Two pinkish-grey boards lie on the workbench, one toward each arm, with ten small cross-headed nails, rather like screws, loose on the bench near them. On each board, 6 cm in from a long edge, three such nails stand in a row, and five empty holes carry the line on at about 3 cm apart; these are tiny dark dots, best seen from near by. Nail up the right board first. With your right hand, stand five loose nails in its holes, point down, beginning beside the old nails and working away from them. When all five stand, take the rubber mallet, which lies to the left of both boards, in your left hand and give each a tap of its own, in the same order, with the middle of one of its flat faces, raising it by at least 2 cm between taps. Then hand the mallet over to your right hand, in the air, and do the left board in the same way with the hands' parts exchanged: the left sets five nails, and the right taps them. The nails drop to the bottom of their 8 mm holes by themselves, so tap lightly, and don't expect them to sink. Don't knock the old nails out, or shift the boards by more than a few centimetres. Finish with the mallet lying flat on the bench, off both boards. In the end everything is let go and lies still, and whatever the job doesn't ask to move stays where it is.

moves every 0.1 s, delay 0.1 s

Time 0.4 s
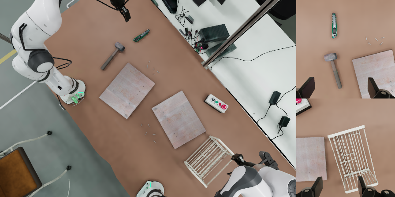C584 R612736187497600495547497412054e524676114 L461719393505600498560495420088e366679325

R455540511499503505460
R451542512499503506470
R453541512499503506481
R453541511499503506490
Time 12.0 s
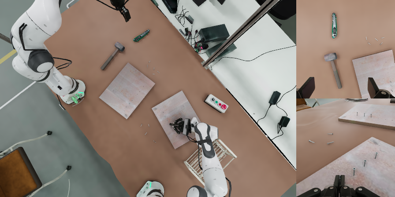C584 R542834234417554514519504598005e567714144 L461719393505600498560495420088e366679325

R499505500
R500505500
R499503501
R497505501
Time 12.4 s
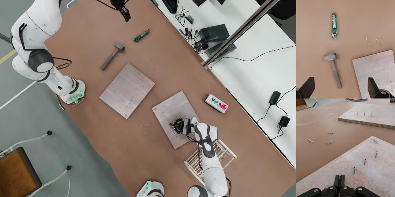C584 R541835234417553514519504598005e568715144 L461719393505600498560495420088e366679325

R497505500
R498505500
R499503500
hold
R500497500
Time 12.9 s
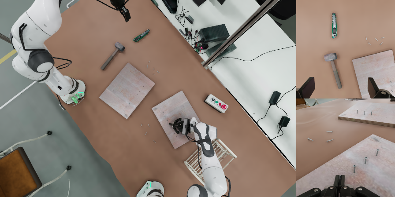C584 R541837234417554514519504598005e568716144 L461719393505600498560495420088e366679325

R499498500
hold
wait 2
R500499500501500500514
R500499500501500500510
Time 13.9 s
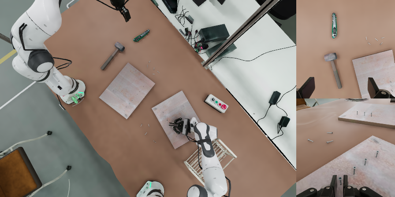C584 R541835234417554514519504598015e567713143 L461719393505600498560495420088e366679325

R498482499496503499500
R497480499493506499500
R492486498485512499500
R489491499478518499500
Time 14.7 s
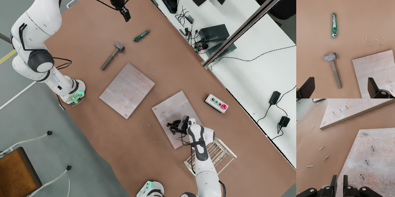C584 R533828234426564518559549564015e553699142 L461719393505600498560495420088e366679325

R486501497475527499500
R486500498475528500500
R486501498476529500500
R486502498477529500500
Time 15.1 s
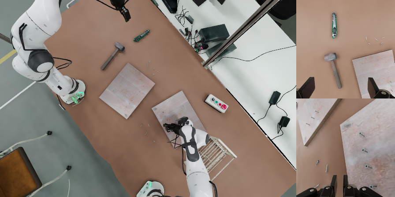C584 R527828233434572522575565512015e543693142 L461719393505600498560495420088e366679325

R486502499478530500500
R486502499479531501500
R486502498480532502500
R486502498481532502500
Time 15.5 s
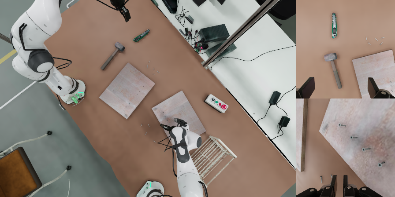C584 R521829232445579526562560449015e533688141 L461719393505600498560495420088e366679325

R487502499482532502500
R486502499483532502500
R486502499484533503500
R486502498485534503500
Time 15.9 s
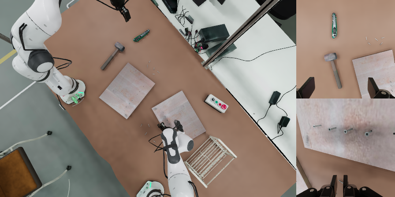C584 R516830231455584529530545416015e527686140 L461719393505600498560495420088e366679325

R485502499486534504500
R485503499487535504500
R485503499488535504500
R485503499490535504500
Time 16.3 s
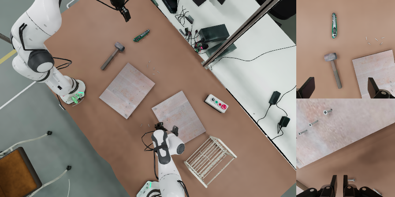C584 R509832230467588534472525407015e520685141 L461719393505600498560495420088e366679325

R485503499491535506500
R486504500492536506500
R486506500493536506500
R484508501493536506500
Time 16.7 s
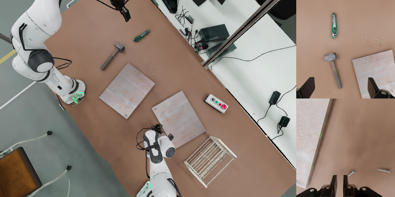C584 R505833229477590537430511430015e516685143 L461719393505600498560495420088e366679325

R485510501495532506500
R488510503497530506500
R492514503499523505500
R493516504499516503500
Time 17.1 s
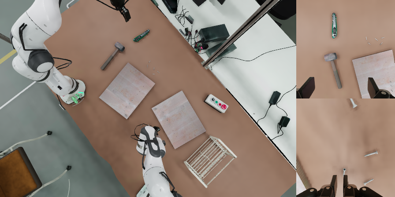C584 R500837229486591539406501465015e511689149 L461719393505600498560495420088e366679325

R496516502500507501500
R500512503
R502506504
R501504503
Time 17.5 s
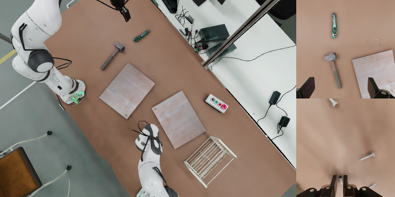C584 R499842229488591540404500471015e505691152 L461719393505600498560495420088e366679325

R499504502
R499504502
R499502502
R499502502
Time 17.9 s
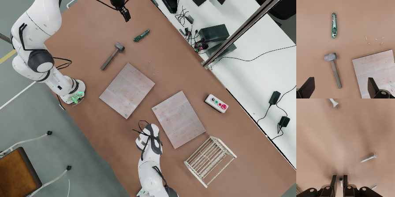C584 R499843229488591540404500471015e505692153 L461719393505600498560495420088e366679325

R499502502
R499502502
R499502502
R500502502
R500502501
hold
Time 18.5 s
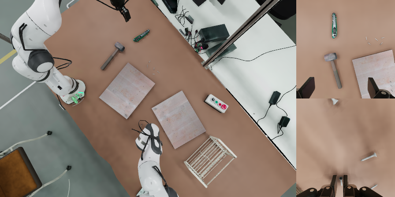C584 R499843230488591540404500471015e505692153 L461719393505600498560495420088e366679325

hold
R500502499
R500501500
R499500500
R499500500499500500484
R499500500499500500484
R499500500500500500487
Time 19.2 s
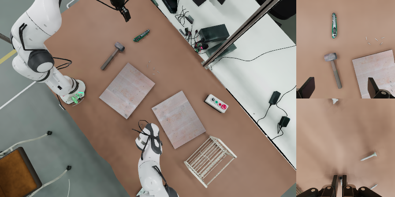C584 R499843230488591540404500471005e505692153 L461719393505600498560495420088e366679325

R499500499500500500495
R499500499500500500495
R500500499500500500495
hold
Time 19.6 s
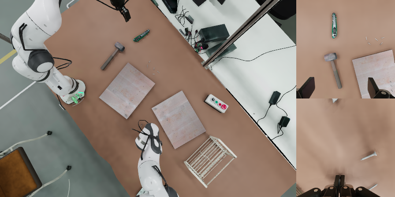C584 R498843230488591540404500471005e505692153 L461719393505600498560495420088e366679325

hold
R500495499
R500489499500499500494
R503483499500491499495
R507479501500485497495
R512487498499483496495
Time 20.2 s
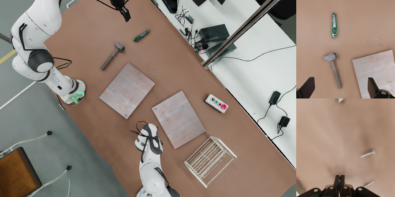C584 R500837230485591538410503456005e513690150 L461719393505600498560495420088e366679325

R507492499500483497495
R505493501500482497494
R505492500500484497494
R508490497500475495494
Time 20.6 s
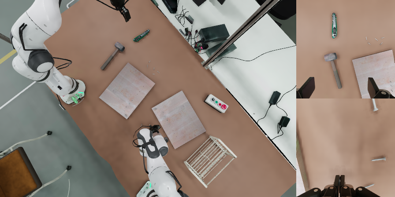C584 R502836229479592533426507433005e520687146 L461719393505600498560495420088e366679325

R513491498502467495494
R519493501503464496495
R518494502504464497494
R515493501505465498495
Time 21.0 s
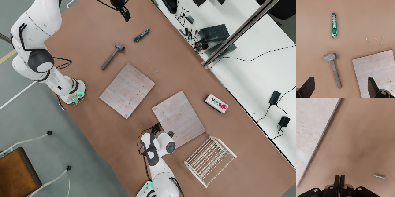C584 R507834228470592524465513407005e520685141 L461719393505600498560495420088e366679325

R514492501506465499494
R516493501508464500495
R516494502508465500494
R514496502509466501494
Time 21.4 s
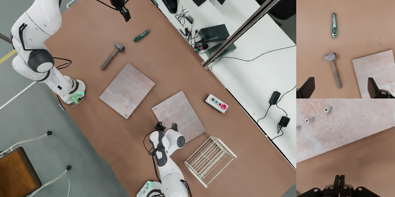C584 R513832228459590514524525406005e527686141 L461719393505600498560495420088e366679325

R514496502510465502495
R515495502511466503494
R516495502512466504495
R515496502513466505494
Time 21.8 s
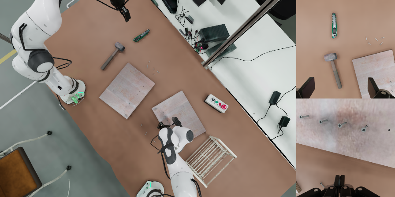C584 R519831228449586505565542437005e534690143 L461719393505600498560495420088e366679325

R514496502513467505495
R515496502514468506494
R514495502515468507495
R515495502516469509495
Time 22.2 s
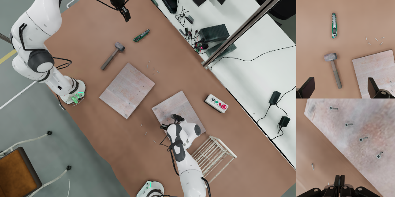C584 R524830227440580495580558485005e543695145 L461719393505600498560495420088e366679325

R516496501517469509495
R516496502518470510494
R515496502518471510495
R515496502519472511495
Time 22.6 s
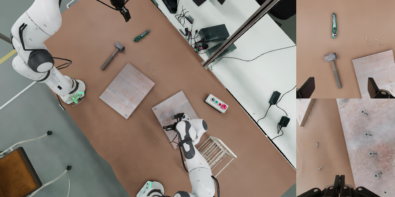C584 R529829227433573488568567531005e552702146 L461719393505600498560495420088e366679325

R516497501520472512495
R516496502520473513495
R516497502520474513494
R515497502522475514495
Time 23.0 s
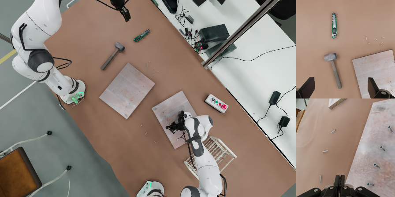C584 R535828227425563479528558577005e563713148 L461719393505600498560495420088e366679325

R515497501522475514495
R517498501523477515495
R517499502523477516495
R515501502521481515495
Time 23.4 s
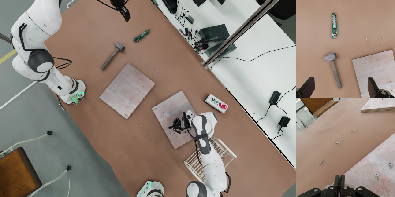C584 R541828227419552473486529595005e570726149 L461719393505600498560495420088e366679325

R514501502519483513495
R511503502515488510495
R509505502511491507495
R506508502506496503495
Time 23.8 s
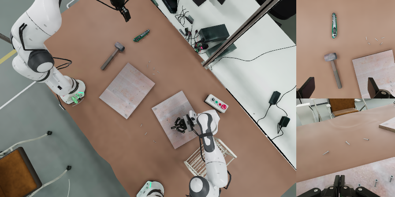C584 R544831227417546469468506595005e573736150 L461719393505600498560495420088e366679325

R503508502502498500495
R502503502
R502500502
R503498501
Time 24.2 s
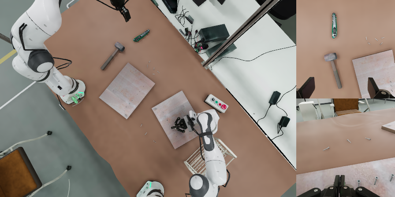C584 R544833227417546468467505594005e574739151 L461719393505600498560495420088e366679325

R503498501
R503498501
R502498501
R502499501
hold
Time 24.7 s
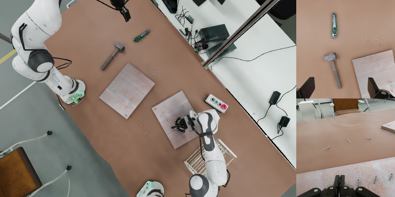C584 R545832227417546469467505594005e574739151 L461719393505600498560495420088e366679325

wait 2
R500502500
R500504500
R500506500
R500507501
R501507501
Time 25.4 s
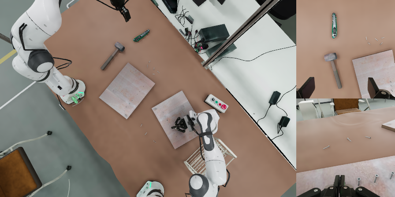C584 R545834227417546468467505594005e574739151 L461719393505600498560495420088e366679325

R501506501
R499505500
R498506500
R498505500
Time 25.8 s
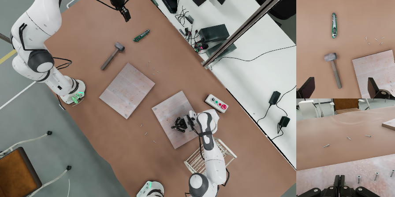C584 R544835227417546468467505594005e573740152 L461719393505600498560495420088e366679325

R498505500
R499505500
R499505500
R499505500
R499505500
R499505500
R499505500
R499500500
R499496500
R500494501
R501494502
R501499501
R500504500
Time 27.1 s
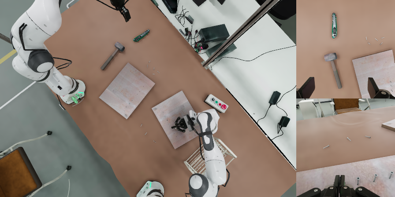C584 R545833227418547468467505594005e573739152 L461719393505600498560495420088e366679325

R499506500
R500507501
R499505501
R498505500
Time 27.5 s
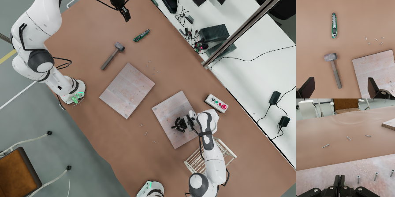C584 R544835227417546468467505594005e573740152 L461719393505600498560495420088e366679325

R498503500
R499502500
hold
hold
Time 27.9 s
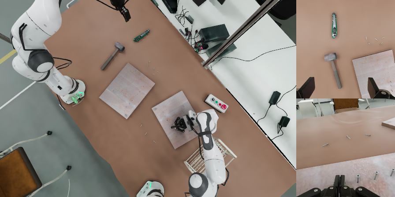C584 R544836227417547468467505594005e573741152 L461719393505600498560495420088e366679325

R499500499500500500514
R499500499500500500510
R499500500500500500509
hold
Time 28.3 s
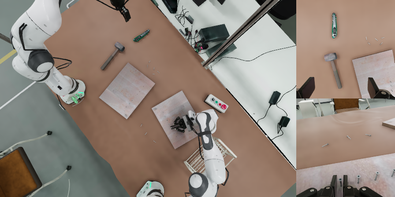C584 R544837227417547468467505594016e573740152 L461719393505600498560495420088e366679325

R501492500
R501486500
R496480498502500498500
R492478497504500496500
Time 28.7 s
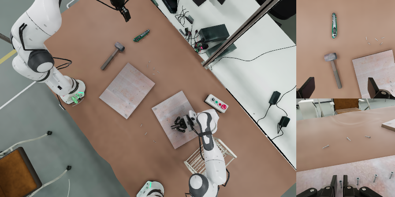C584 R543831227418549469467504594014e572732149 L461719393505600498560495420088e366679325

R480485494511499489500
R473492492516498484500
R464500487519496478500
R462502486520496476500
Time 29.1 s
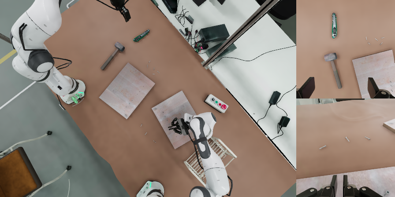C584 R534827225432570478462492592014e566713141 L461719393505600498560495420088e366679325

R463504488521495475500
R464505487520494476500
R465506488519494475500
R465506489519494475500
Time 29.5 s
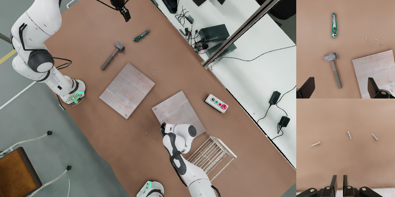C584 R519829221463593498449482584014e546690133 L461719393505600498560495420088e366679325

R465506489518494473500
R465506490517494473500
R466507492515494473500
R466510493516493471500e456500512
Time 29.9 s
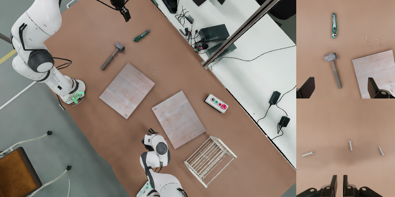C584 R505832216498599516435486575014e521681133 L461719393505600498560495420088e366679325

R464512493517492469500e463503515
R466508494516492474500e468503511
R463510494519491470500e463504513
R472515498519492473500e469508519
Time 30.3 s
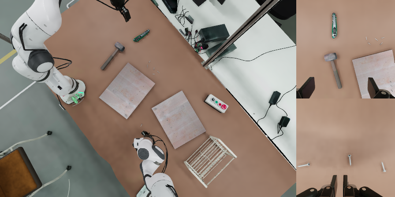C584 R497835213516596522429496570014e513682136 L461719393505600498560495420088e366679325

R476520502518493478500e474513526
R483520507514496486500e483514527
R492517508508498495500e493512523
R501509505
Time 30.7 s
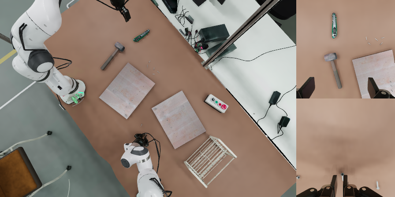C584 R491842212533586538424500565014e507685142 L461719393505600498560495420088e366679325

R504502504
R499501502
R497503501
R499503501
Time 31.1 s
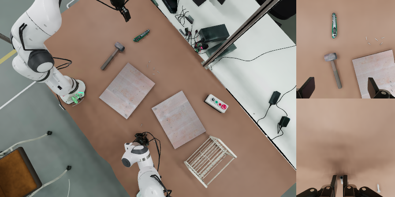C584 R491843213532587538424500565014e507686144 L461719393505600498560495420088e366679325

R500502501
R500502501
R500502501
R500502501
R500502501
R500502501
R500502501
R499501501
R499500500
R499500500499501500485
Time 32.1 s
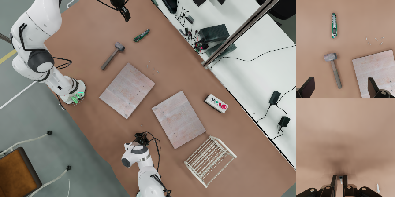C584 R491843213532587538424500565013e507686144 L461719393505600498560495420088e366679325

R499500500499501500485
R499500500500500500488
R499500500500500500494
R499500500500500500495
